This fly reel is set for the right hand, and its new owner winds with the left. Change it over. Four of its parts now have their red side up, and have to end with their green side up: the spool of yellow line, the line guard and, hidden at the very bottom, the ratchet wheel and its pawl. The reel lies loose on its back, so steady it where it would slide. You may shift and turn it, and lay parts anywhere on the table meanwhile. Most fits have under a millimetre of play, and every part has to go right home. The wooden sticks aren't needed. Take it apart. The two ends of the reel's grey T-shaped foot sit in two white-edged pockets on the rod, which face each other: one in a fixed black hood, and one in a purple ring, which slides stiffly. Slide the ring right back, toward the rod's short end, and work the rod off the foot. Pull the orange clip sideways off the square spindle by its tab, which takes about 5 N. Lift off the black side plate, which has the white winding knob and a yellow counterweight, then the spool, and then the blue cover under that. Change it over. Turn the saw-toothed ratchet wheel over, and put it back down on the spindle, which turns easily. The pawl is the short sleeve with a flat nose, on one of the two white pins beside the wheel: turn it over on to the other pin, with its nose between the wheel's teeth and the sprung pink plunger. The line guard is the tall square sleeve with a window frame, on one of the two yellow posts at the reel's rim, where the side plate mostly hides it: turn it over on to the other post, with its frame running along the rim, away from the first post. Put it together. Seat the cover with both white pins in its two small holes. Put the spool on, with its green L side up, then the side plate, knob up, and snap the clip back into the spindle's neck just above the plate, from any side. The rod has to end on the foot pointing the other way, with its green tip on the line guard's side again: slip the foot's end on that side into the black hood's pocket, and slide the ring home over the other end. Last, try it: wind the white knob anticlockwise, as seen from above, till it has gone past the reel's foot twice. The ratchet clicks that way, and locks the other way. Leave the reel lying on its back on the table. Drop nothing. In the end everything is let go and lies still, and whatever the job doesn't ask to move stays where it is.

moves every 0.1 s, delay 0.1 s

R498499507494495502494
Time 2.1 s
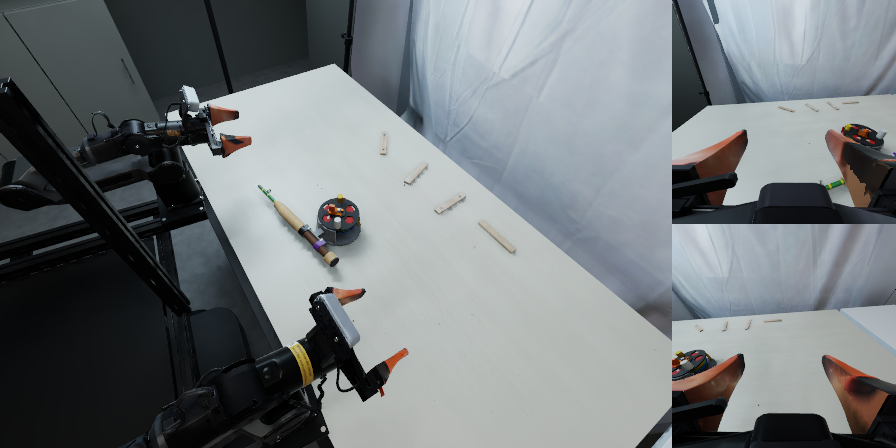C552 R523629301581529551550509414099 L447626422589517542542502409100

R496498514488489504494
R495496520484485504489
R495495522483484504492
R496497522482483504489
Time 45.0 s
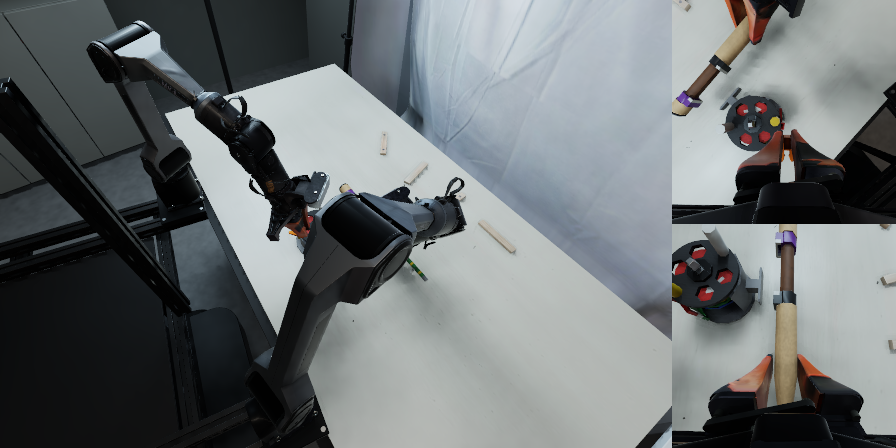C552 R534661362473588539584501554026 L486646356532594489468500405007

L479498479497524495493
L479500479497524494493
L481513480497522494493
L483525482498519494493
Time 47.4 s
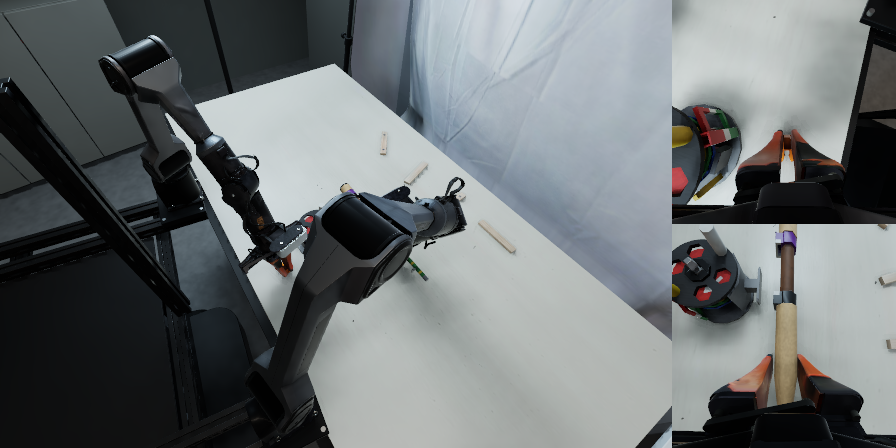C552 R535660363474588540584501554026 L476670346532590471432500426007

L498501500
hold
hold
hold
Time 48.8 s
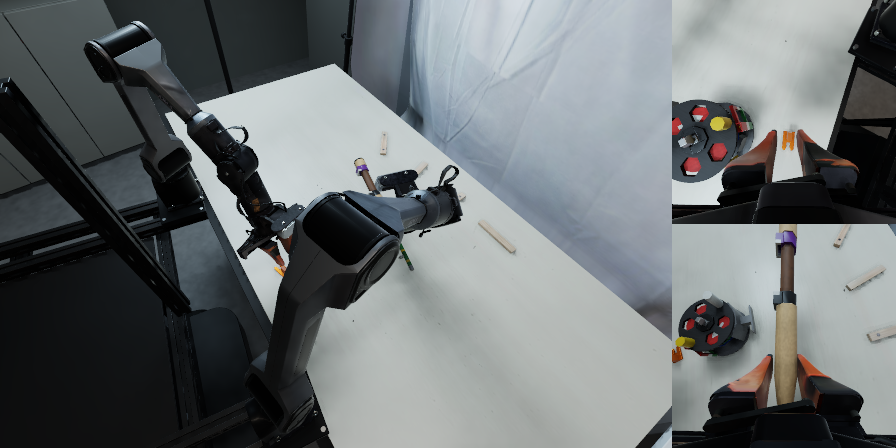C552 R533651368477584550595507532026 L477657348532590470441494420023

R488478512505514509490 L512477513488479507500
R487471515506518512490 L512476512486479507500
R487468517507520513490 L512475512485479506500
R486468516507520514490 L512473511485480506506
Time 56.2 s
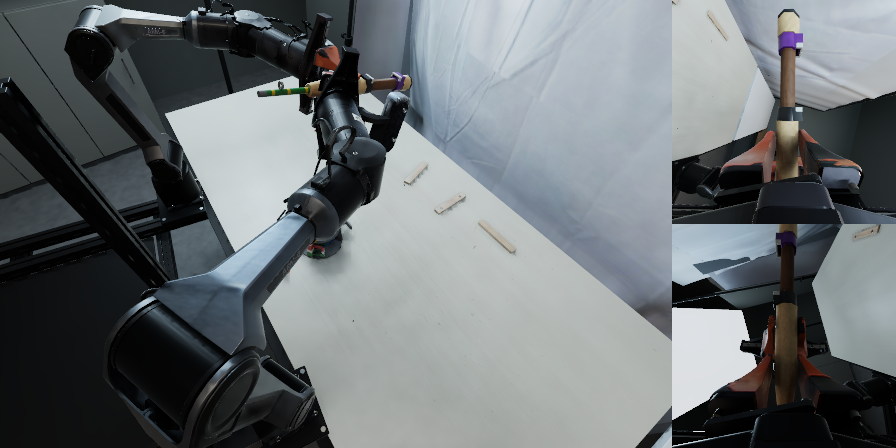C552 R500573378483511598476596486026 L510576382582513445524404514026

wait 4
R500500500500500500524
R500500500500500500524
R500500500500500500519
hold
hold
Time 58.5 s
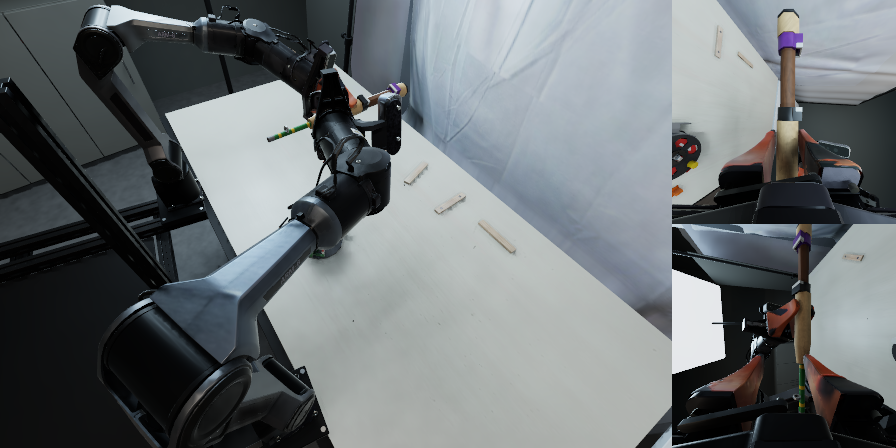C552 R498583373476525594512597477048 L510593390580532449524405478026

R491530505494486479500 L499547522526505502490
R492530504494486478500 L498546522525506502490
R492530503494485479500 L496545522525508502490
R493530502494485479500 L495544522525509503490
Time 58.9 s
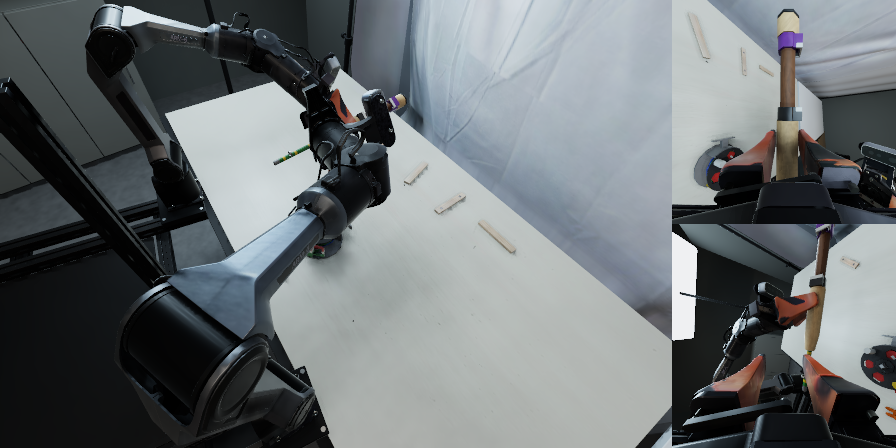C552 R495591374470537588537590475044 L510607396576546455523415452026

R493530502494484480500 L493544522524509503490
R493530501495483480500 L492543522524510503490
R493530500495483480494 L490542522524511503490
R493530500495483480494 L489541522523512504490
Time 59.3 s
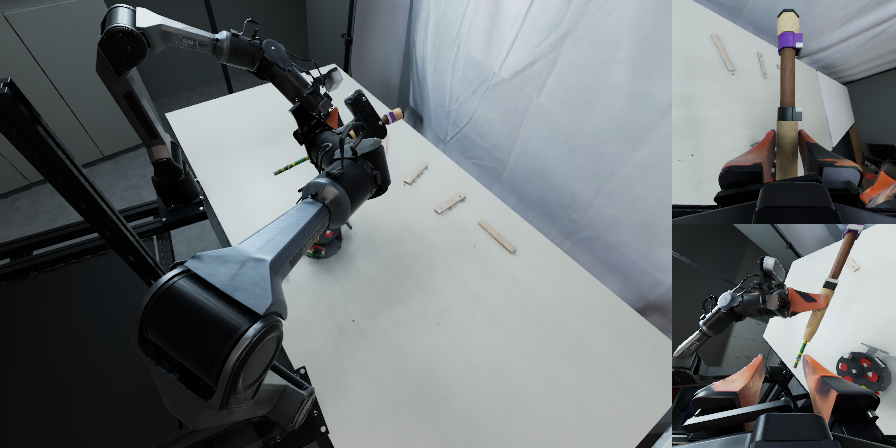C552 R492600375466548581560577479043 L509621402570559460519431430026

R494529499495483480500 L488540522523513504490
R495528498495482481500 L487540522522513504490
R496528497495481482500 L485540522521514505490
R496528497495481482500 L484538521521515505490
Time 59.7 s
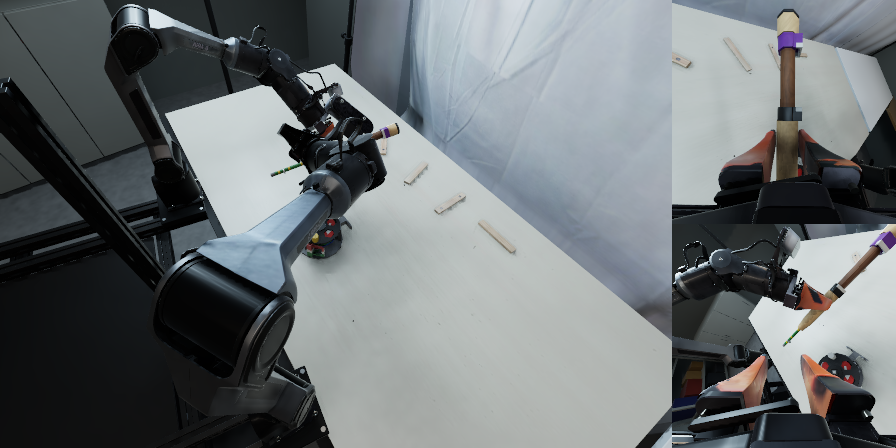C552 R490608374463559572578562490039 L505633407562570466509450414026

R496528496496481482500 L483537521520516505490
R497528496496481483500 L483536521520516505490
R497528495496480483495 L482536521519517505490
R498527494495480484495 L481534520518518506490
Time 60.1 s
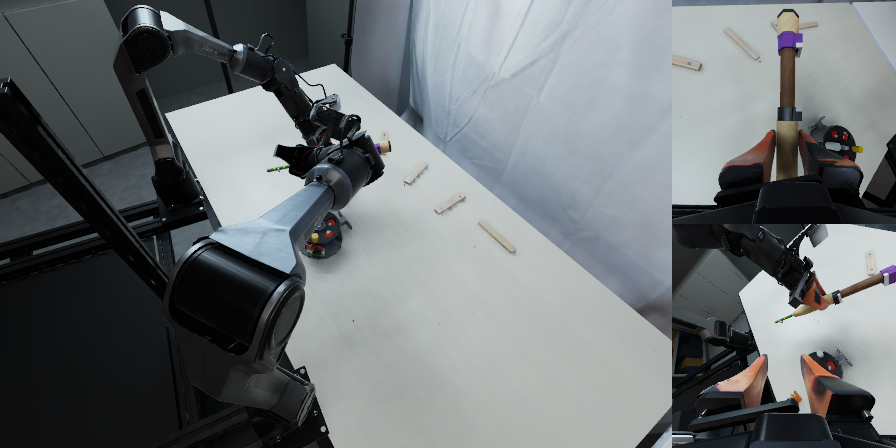C552 R488616373462568563589545506038 L501644413553580471495469405026

R499527494495480484500 L479534520517518506490
R499527494496480484500 L479533520517518506490
R499526493496479485500 L478532519516519506490
R500526493496479485500 L477530518515520506490
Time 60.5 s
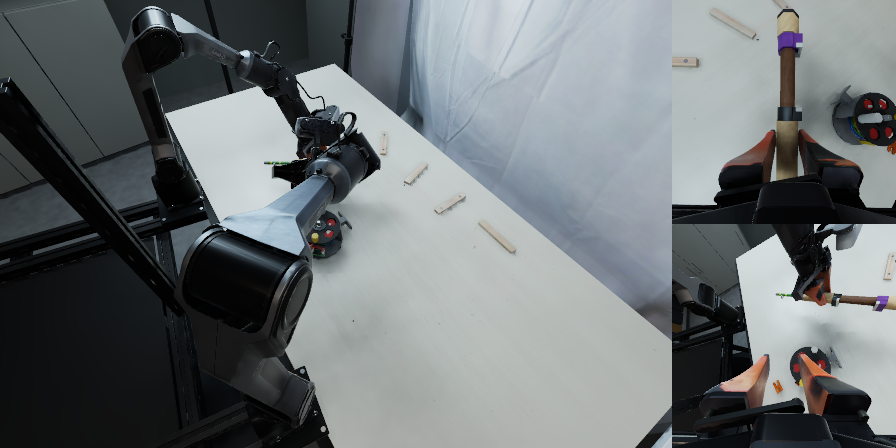C552 R487623372462576552592529525035 L495654419543587476476485404026

R501525493495479486500 L477530518514521506490
R501525492495478486500 L476530518514521507490
R502524492495478486500 L480534514511516506490
R502524491495478486500 L484539510508512504490
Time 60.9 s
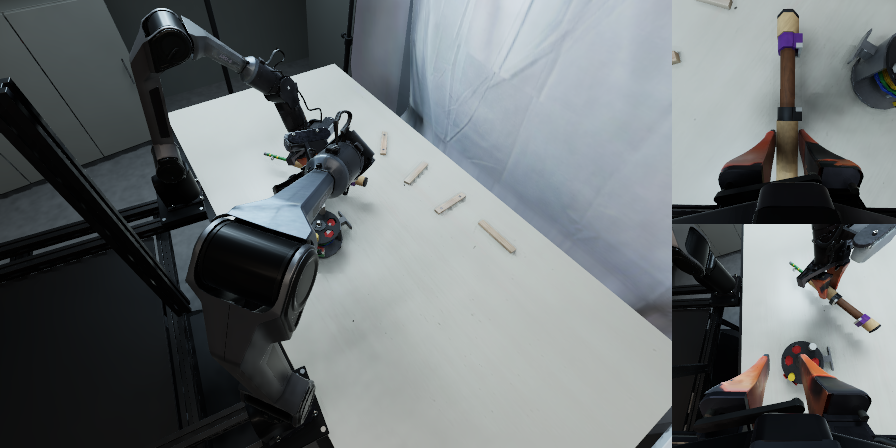C552 R487630370464584541588515545035 L490663423533592481456497410026

R503524491495478487500 L490529507504506503490
R503523491495478488500 L493516504502503501490
R504522491495478488500 L496505503
R504522491495477488500 L496502502
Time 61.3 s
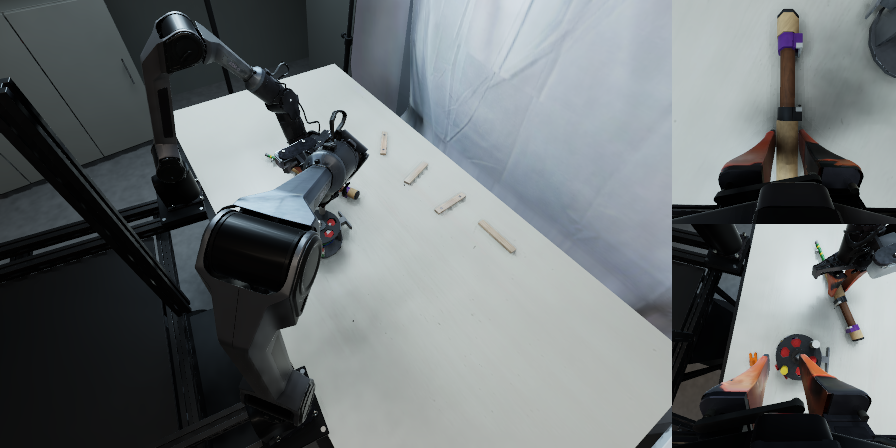C552 R487636367468590531576505565035 L487671425530594483448501415026

R505521491494477488500 L496502501
R505521491494477488500 L495502501
R506521490494477489500 L496502501
R506520490494477490500 L496502501
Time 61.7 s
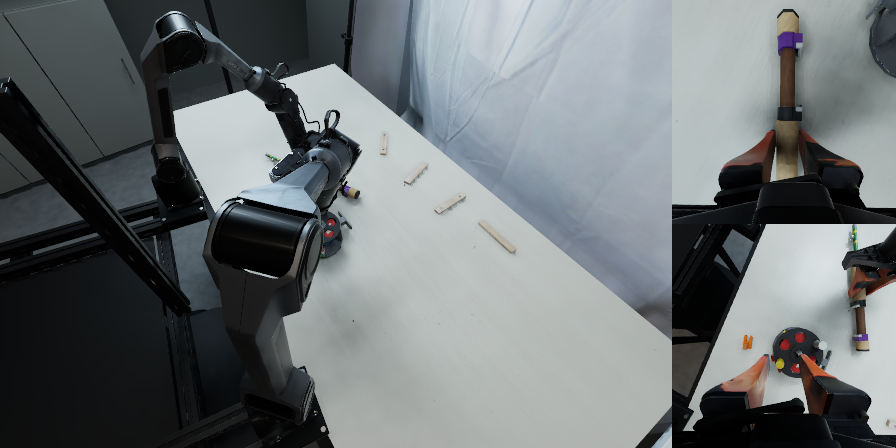C552 R488642365474594520557498582035 L487670425530594483448501414026

R505514493495484493500 L496502500
R505513493495486494500 L496502500
R505512494495487494500 L497502500
R505513493494486494500 L498502499
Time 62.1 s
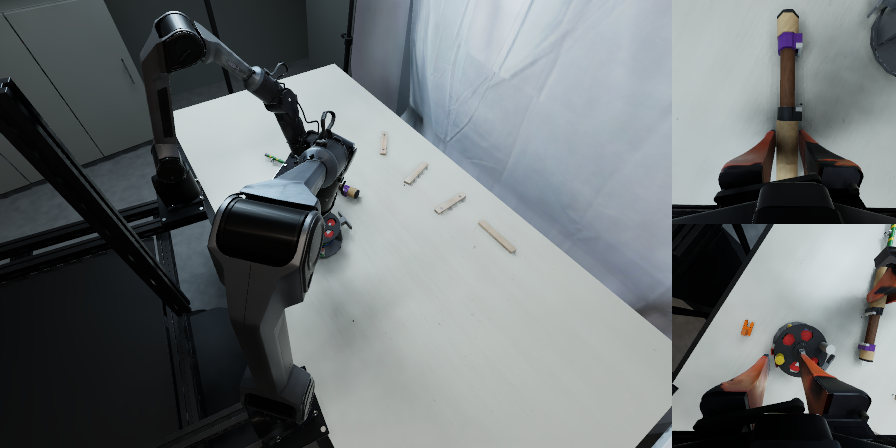C552 R489646364478597513540497591035 L487671426530594483449501414026

R504510494495490496500 L498501499
R505510494495490496500 L498501499
R505510494495489495500 L499501499
R505512494495487494500
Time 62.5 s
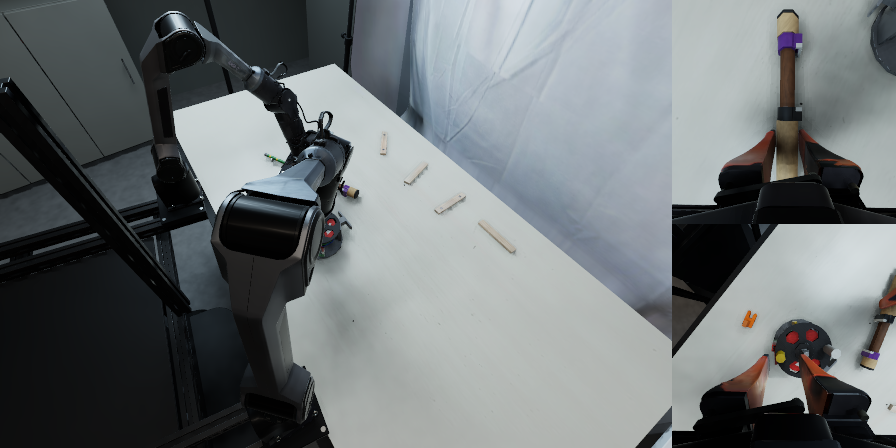C552 R490648363481598508529497596035 L487671426530594483449501414026

R505511494495489495500
R504508495496493497500
R503506496497497498500
R503505496497499499500
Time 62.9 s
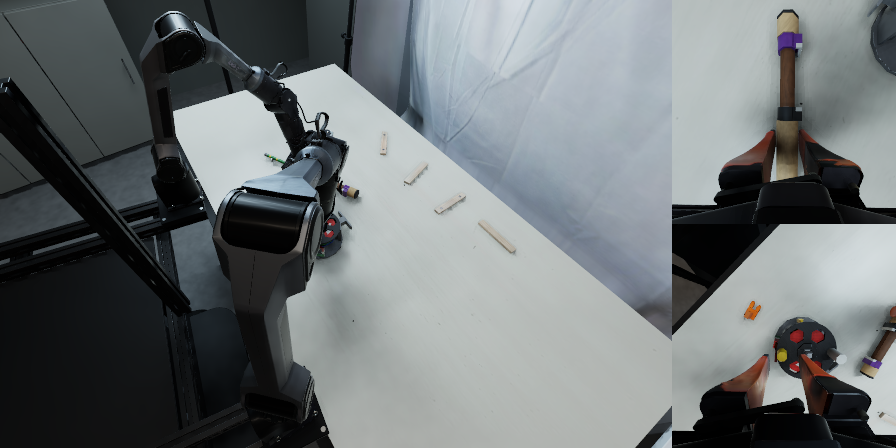C552 R491650362485599505518498598035 L487671426530594483449501414026

R502505497497499499500
R502504497497499499500
R502503497
R501502498
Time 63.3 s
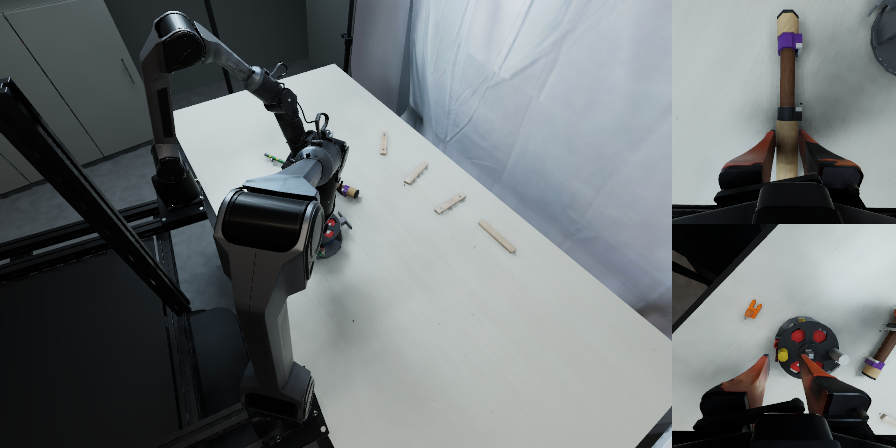C552 R491651361486599503517499598035 L487671426530594483449501414026

hold
hold
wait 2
R501506499 L500501500500500501514
R502513498499501501500 L500501500500500501514
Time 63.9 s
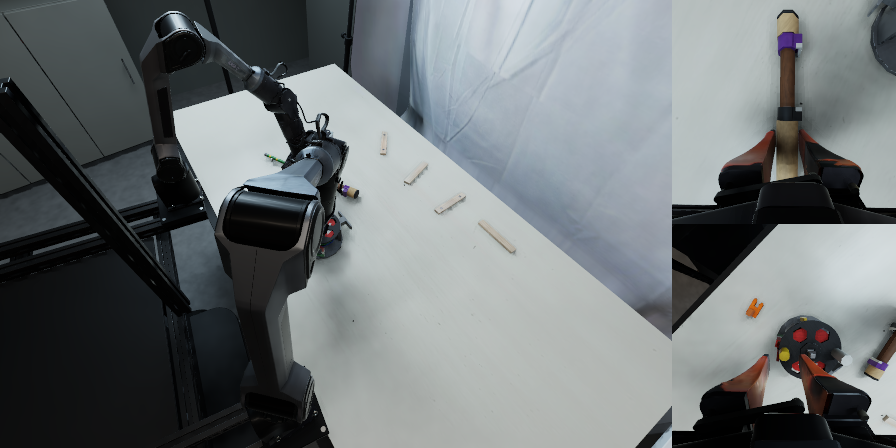C552 R491651361486599502517500599035 L487671426530594483449501414026

R502515498 L500494500500499500511
R502514498 L503487500
R502511500 L504483500
R502509500 L504481500
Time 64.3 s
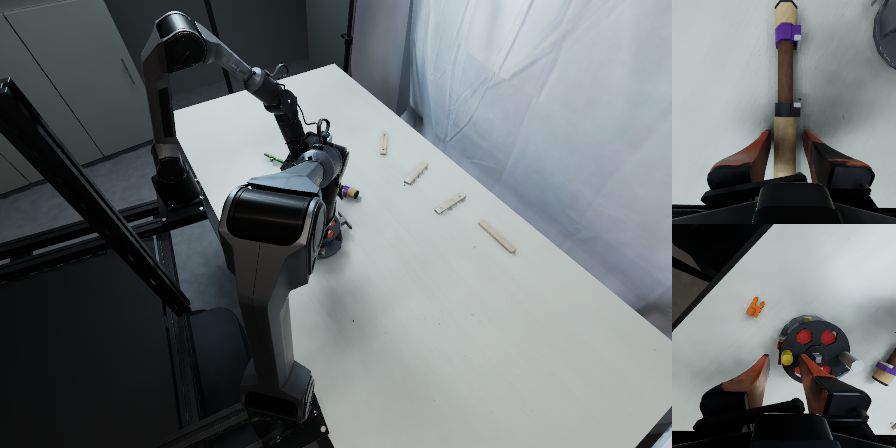C552 R492654360486599500517502599035 L485672426528595483449500414038

R502508500 L505480501
R501507500 L507480501
R501507500 L508479502501500497500
R501507500 L507480502501500497500
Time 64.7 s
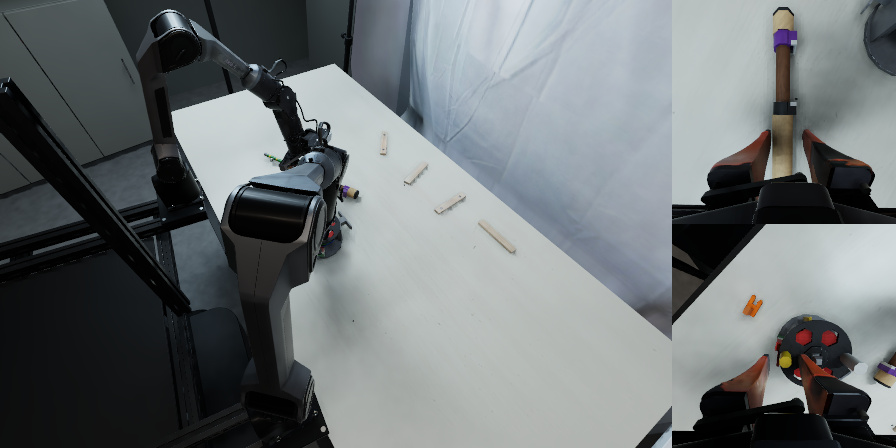C552 R492656361486599501516502599035 L484669425527595483449499414038

R501506499 L507483501501500497500
R501505499 L507486501500500497500
R501504499 L507487501500500497500
R501503500 L507488502501500497500
